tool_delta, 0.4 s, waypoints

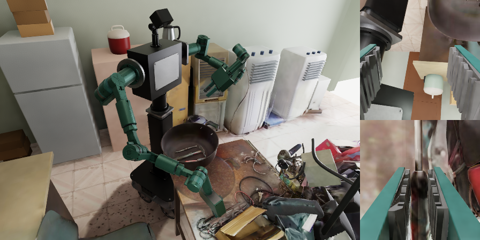R 175 969 613, 29 96 -3, 47 -17 -87, 12. L 170 618 1207, -69 72 -5, 19 12 -97, 45. Base. Camera 1015, 0 56 83, 100 0 0

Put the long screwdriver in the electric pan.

R499501489500503501488 L500500500500500500501 B500500500
